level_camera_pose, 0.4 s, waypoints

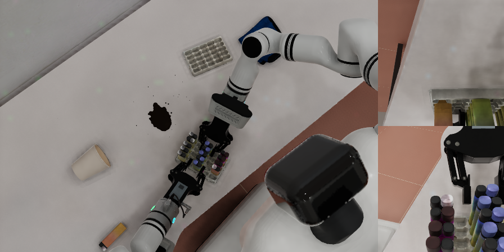R 51 1183 251, -33 76 -56, -86 0 51, 26. L 15 1143 193, 44 53 73, -85 -1 52, 31. Camera 1203, 0 97 26, 100 0 0
R513796313467576444414500551026 L504786298544553573415499552031

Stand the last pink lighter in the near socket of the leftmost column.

R513796313467576445414500551026 L500782294544552573415499552030
